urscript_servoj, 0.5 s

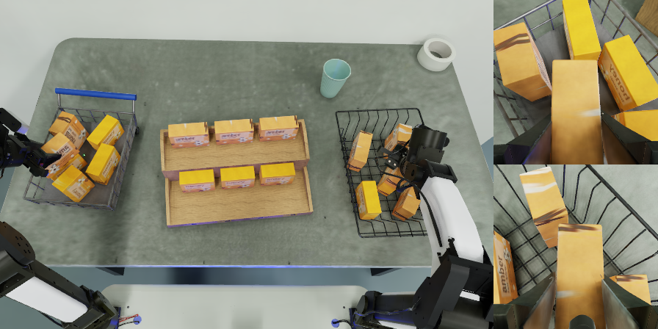R joints -14 84 57 -27 11 18, 361 -428 121, 48 -33 -81, -57 -82 -1, 34. L joints 37 102 88 -63 36 71, 360 448 156, 46 -37 -81, -60 -80 2, 34. Camera -10 1 883, 43 -2 -90, 0 -100 3
servoj([-0.2395, 1.4608, 0.9983, -0.4729, 0.1914, 0.3141]) # right
rq_move(158) # right
servoj([0.6488, 1.7877, 1.5295, -1.1058, 0.6358, 1.2418]) # left
rq_move(157) # left

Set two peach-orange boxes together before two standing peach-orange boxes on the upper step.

servoj([-0.2398, 1.4357, 1.0974, -0.5971, 0.1932, 0.3149]) # right
rq_move(198) # right
servoj([0.6513, 1.7902, 1.6657, -1.2340, 0.6355, 1.2402]) # left
rq_move(200) # left
